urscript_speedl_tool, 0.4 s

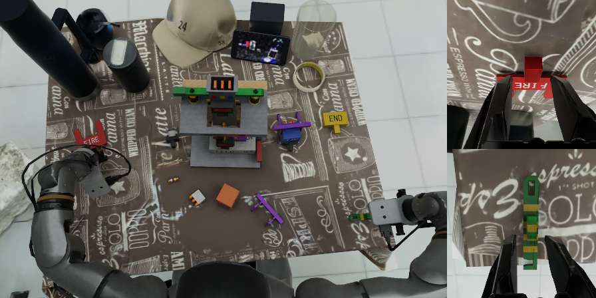R 352 834 72, -26 97 -2, -9 0 100, 25. L -347 839 226, -15 90 41, -92 2 -38, 31. Camera 873, -2 96 27, 100 2 0

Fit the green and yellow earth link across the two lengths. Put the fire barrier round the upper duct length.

speedl(in_tool([-0.001, 0.001, 0.030, 0.00, 0.00, 0.00]), a=5) # right
rq_move(179) # right
speedl(in_tool([0.000, 0.001, 0.028, 0.00, 0.00, 0.00]), a=5) # left
rq_move(159) # left
